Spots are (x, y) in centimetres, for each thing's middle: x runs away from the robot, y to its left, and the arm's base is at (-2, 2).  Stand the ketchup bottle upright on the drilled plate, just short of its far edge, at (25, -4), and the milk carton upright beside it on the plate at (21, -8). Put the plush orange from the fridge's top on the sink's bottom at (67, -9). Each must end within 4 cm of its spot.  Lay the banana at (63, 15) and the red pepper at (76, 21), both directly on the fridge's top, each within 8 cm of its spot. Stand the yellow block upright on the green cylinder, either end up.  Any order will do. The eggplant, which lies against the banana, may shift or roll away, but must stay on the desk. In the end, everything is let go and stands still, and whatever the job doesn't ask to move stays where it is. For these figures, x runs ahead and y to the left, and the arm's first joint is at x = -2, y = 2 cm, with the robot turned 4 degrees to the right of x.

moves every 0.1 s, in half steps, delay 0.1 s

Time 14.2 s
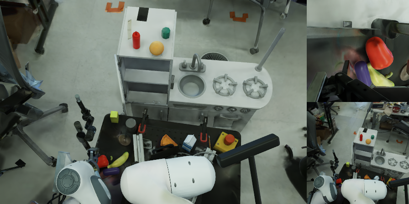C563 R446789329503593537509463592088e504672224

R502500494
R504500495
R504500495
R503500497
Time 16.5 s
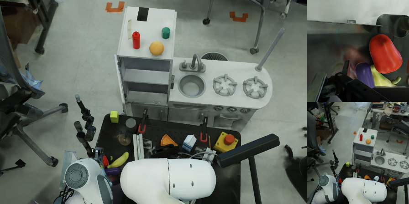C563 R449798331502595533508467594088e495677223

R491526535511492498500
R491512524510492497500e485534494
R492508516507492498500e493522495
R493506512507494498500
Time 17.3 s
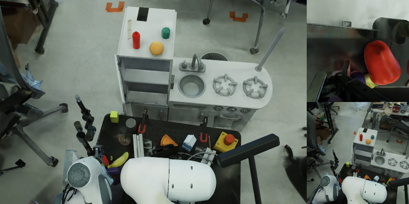C563 R448802336502593536504464593088e489684222

R498500506
hold
hold
hold
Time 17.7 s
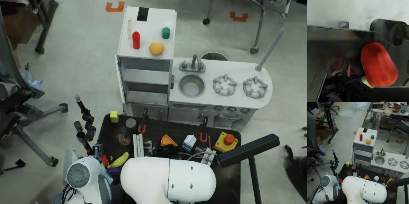C563 R448802337502593538503462593088e489686222

R501500496
R501500496
R501500496
R501500496
R501500496
R501500496
R501500496
R501500496
R501500496
R501500496
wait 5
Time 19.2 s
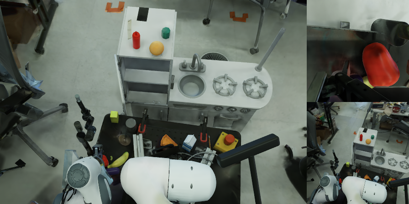C563 R448802336501593537503463593088e489685222

hold
R502498501500500500460
R502496501500500500460
R502496501500500500460
R500496500500500500460
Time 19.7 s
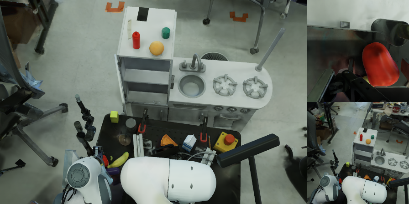C563 R448802336502593537503463593070e489685222

R500496500500500500460
R498498499500500500460
R498498499500500500460
R498498499500500500460e492486505
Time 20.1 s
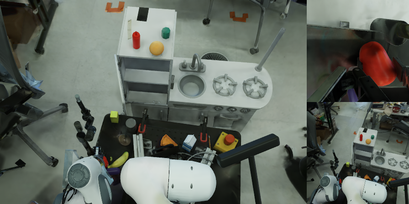C563 R448802336501593538503462593050e489685222

R495480490500500500460e505462510
R493462480500500500460
R487430461
R485404445496500499490
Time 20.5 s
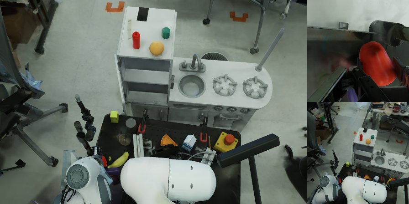C563 R447799336501592539502461592050e491681223

R491386430493496495490
R502380422492494493490
R520382420489488485490
R534384423486482480490
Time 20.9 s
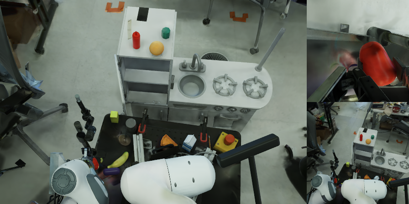C563 R442782328501593537498463593050e508666227

R540380434484474475490
R542374446485468473490
R544362470485464477490
R547352488485460479490e600574491
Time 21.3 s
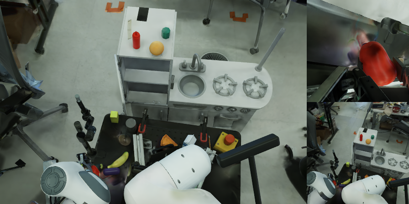C563 R447766316508596527480475595050e531660233

R555358530484462487490e561572481
R561366560481464493490
R564390595482472502490
R568412618484478507490
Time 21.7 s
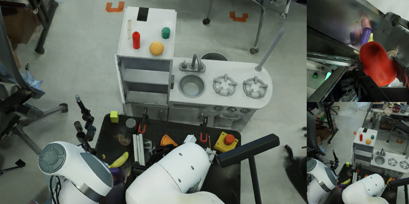C563 R454748319509598518459487590050e540664234

R568432635486482509490
R565444643487484510490e374442499
R555452652490484509490e360410530
R548458658491482507490
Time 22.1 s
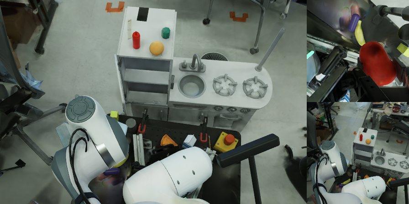C563 R463739338501599511451491587050e530660233

R539464665493482506490
R531468670492480505490
R524476677493478506490
R520482681494478504490
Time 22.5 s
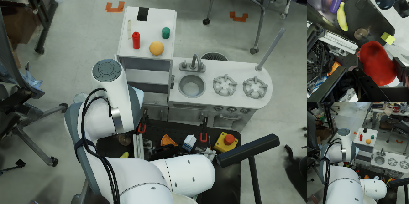C563 R471735361495599510443489582050e513645244

R515488688497476503490
R513492694499476504490
R512496697499474502490
R513496700501474503490
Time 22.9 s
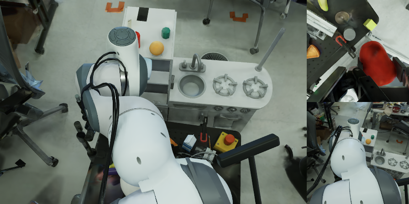C563 R474735386490599509435487575050e506629270

R514496703503474503490
R513494704505474504490
R515494705506474502490
R515492705507474503490
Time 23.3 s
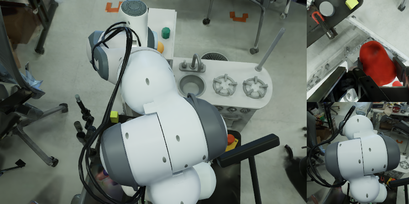C563 R477737412486599510427483566050e506624299

R514490707507474503490
R514488707510474502490
R514488707510474502490
R514486707510474502490
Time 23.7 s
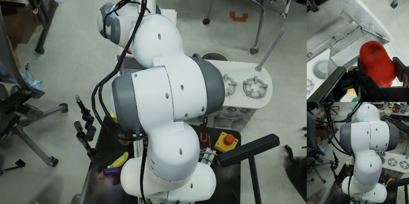C563 R480739439482598512420479556050e508628323

R513492704508474501490
R514496703508472501490
R511516695506474500490
R508536690506476500490
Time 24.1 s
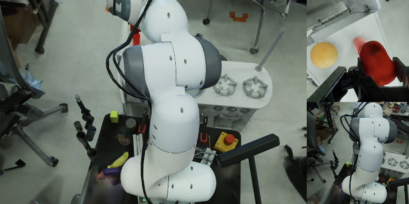C563 R483742466479597515415475545050e511639345

R501568670506480500490
R496590655506482500490
R489604622504486500490
R483606599503490499490
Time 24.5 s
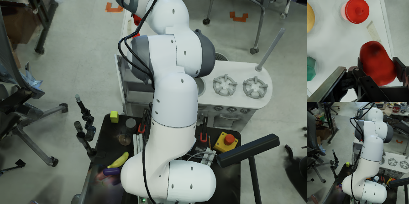C563 R484756487476596515411472537050e512657363

R481578572503492497490
R482548557505494498490
R487516544508496497490
R494496536508498497490
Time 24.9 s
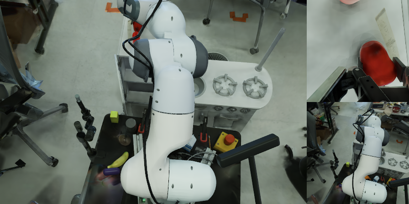C563 R482775494474596513411471534049e512672373

R500500500500500500460
R500500500500500500460
R501498498500500500460
R501496498500500500460
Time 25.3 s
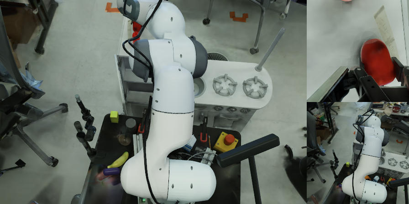C563 R482775494474596513411471534046e512673373

R499494497
R499492497
R499492497
R499492497500500500540
R499490497500500500540
R499490497500500500540
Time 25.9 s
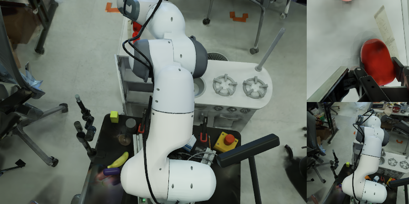C563 R482775494474596513411471534050e512673373

R501490498500500500533
R501468498500500500524
R503444499499498497515
R502404484497488492506
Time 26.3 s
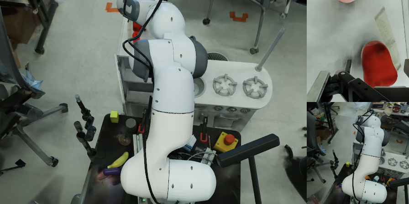C563 R482776494474596513411471534085e512673373

R500364466495476485500
R502344441490460477500
R502338417486448469500
R501350402483440466500
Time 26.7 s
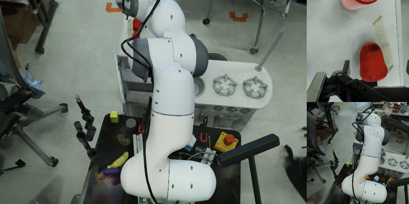C563 R481766490477597507406476524088e511668371

R502366394480436464500
R505382393479436466500
R508390396477438470500
R510420418483452476500
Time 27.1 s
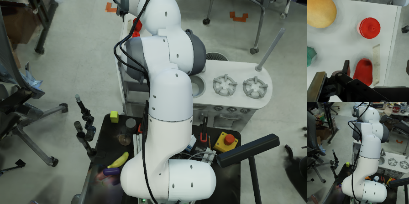C563 R480752476492599491401491494088e508660366

R513448439488464482500
R514462463494478487500
R516468476497488490500
R515462484499494491500
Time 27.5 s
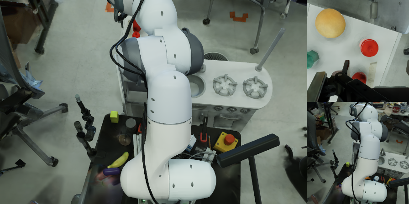C563 R480749468499599484403496477088e506657364

R513456490501496492500
R512454492501498492500
R510452491503498493500
R507456494502498494500
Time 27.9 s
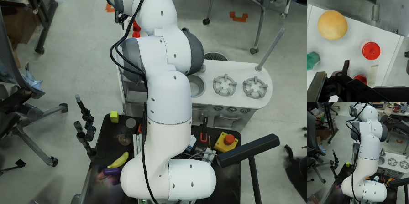C563 R481749468501599483403497476088e506657364

R502466494
R502482494
hold
R501508498
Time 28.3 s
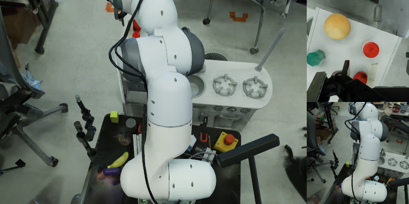C563 R481743467503599484403499474088e506655362

R500512500
R499508502
R500504506
R499502508
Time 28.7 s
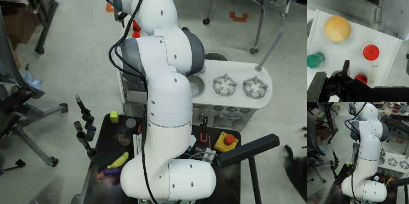C563 R482744466504599483403499474088e506654362

R499502508
R499502508
R499502508
R497502507
R497502507
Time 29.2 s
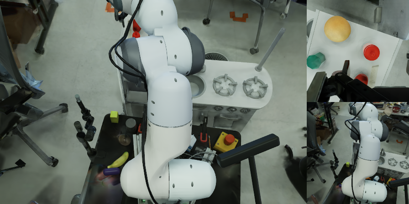C563 R482744466504599483403499475088e506654362

R498502506
R499502504
R499502504
hold
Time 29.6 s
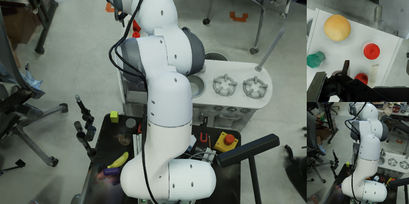C563 R482744467504599484403499475088e506654362

hold
hold
hold
hold
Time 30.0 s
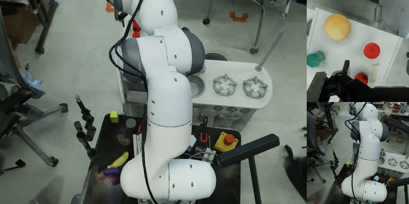C563 R482744467503599484403499475088e506655362

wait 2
R500516496
R500534494
R501554492
R502570490
R505578487
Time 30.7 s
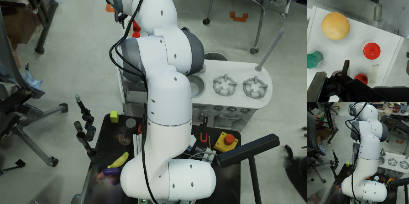C563 R481748467503599484403499475088e506656363

R508578484
R508568484
R510558485
R509536487
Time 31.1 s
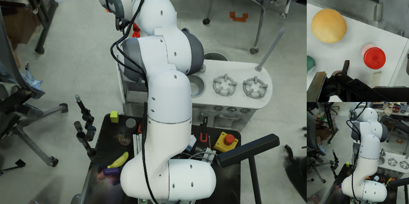C563 R481760466502599483403498475088e506658365

R509518488
R510504491
R510500491
R510498491
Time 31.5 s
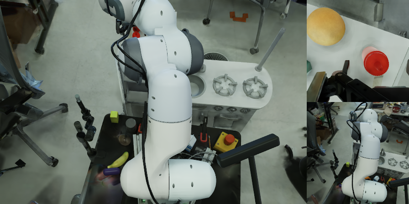C563 R481763466502599483403498475088e506659365

R510498491
R508496490
R505494491
R505494493
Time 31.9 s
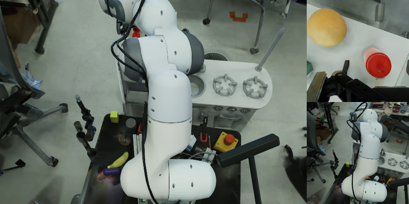C563 R482764465503599484403499475088e506659365

R501496496
hold
hold
hold
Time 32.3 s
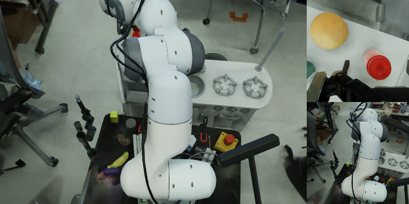C563 R482763464503599484403499475088e507657364

R497502503
R499502504
hold
hold
R497502503
R497502503
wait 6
R499500504500500500460
R499500504500500500460
R499500502500500500460
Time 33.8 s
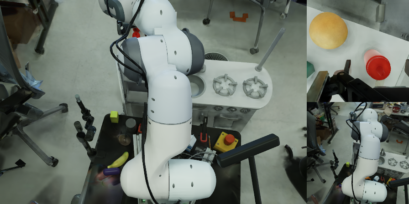C563 R482763465504599484403499475079e506657364

R499500502500500500460
R500500500500500500460
R500498500500500500460
R501498498500500500460
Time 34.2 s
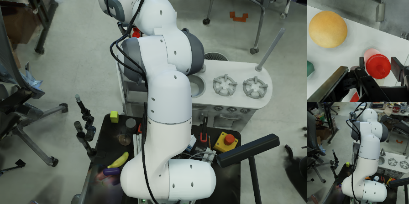C563 R482763465503599484403499475041e506658364

R501498498500500500464
R501478498498500499468
R501458498498500499468
R506418483498500499468
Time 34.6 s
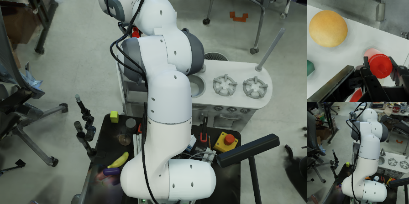C563 R482762465503599485403499475032e506657364

R513384466
R532392416497502501490
R549412373497504501490
R565464332495506502490
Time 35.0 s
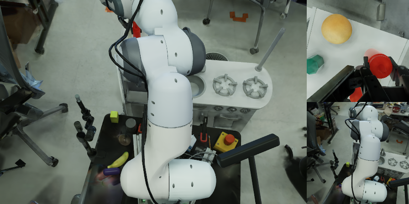C563 R484750464505599486403501476032e507652360

R574506308494506504490
R575536300498506506490
R574550297499504504490
R572550296500504504490
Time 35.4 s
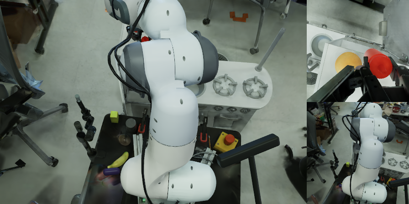C563 R494750444505598483402501480032e510639345

R571546300
R570542302502504505490
R570540306503504503490
R572540309505506504490
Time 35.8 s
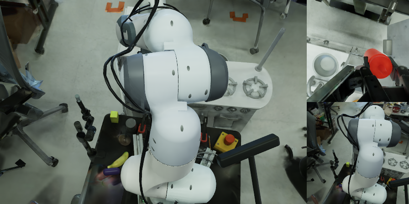C563 R505759420504598482402501482032e512631331

R571540311505504504490
R570540313505504504490
R569540315505504504490
R568542318506506502490
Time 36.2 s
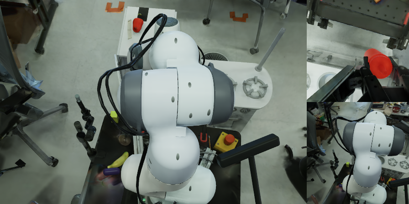C563 R516767396503598481401500485032e512626317

R567544320506506502490
R555562347506504502490
R546578374506502502490
R528578416
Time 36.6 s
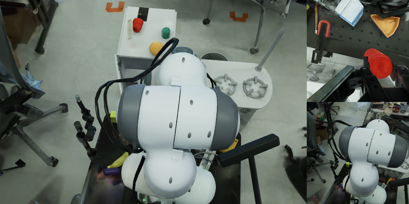C563 R525776374501598482401499490032e512624308

R518574449
R508562473
R506554485
R505538487
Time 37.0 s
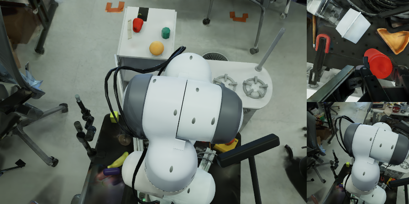C563 R527785367501599484401499489032e514625313

R506522490
R507510492
R507504492
R507502492
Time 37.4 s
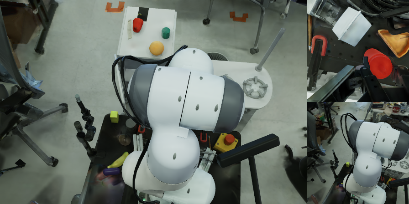C563 R527789367501599483401499489032e516626318

R508502490
R505502491
R502502490
R499502491
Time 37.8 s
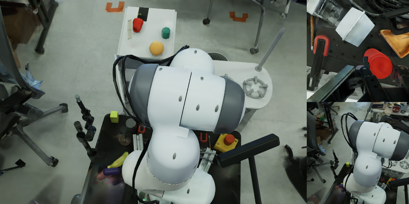C563 R528789366501599483401499489032e516626318

R497502492
R497502492
R497502492
R497502492500500500524
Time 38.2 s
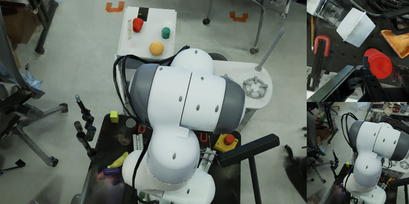C563 R528789366501599484401499489032e516626318

R497500492500500500524
R497500492500500500524
R495500496500500500516
R495474507500500500506
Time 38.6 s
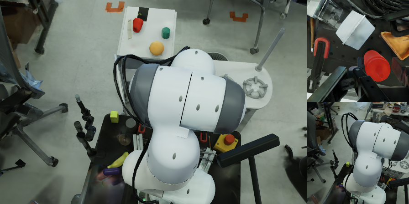C563 R528789365501599483401499489053e516626318

R496450516
R481408516499502497500
R466370515497504497500
R432354493493504495500
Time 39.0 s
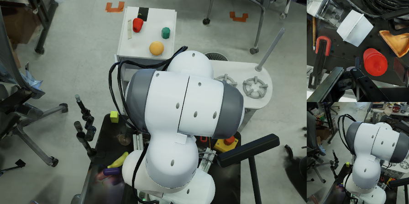C563 R528785367502598483401500490056e514625312

R402350471492506493500
R377370442493508491500
R365390422494510489500
R364412407495512490500
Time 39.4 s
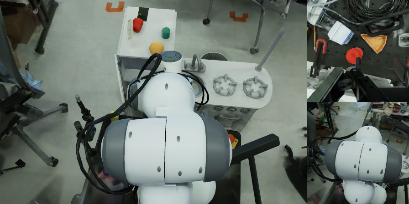C563 R516767364507597477400505492056e506625289

R367424399498514489500
R371434396502514490500
R373440395506516490500
R374448393511516489500
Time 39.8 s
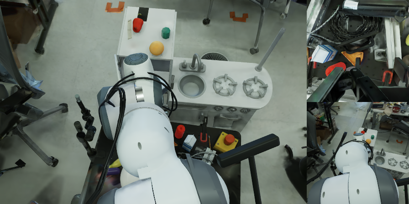C563 R498757352513596475401513499056e505631267

R377454392513518488500
R380462389520518488500
R382468388522518487500e574588391
R388476386526520489500e575588405
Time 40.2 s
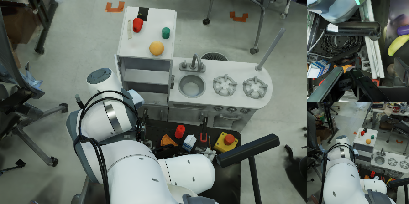C563 R480751338520596481403522510056e512640250

R390482385528520487500
R393496388537524488500
R391510389541528488500
R411548419547534490500
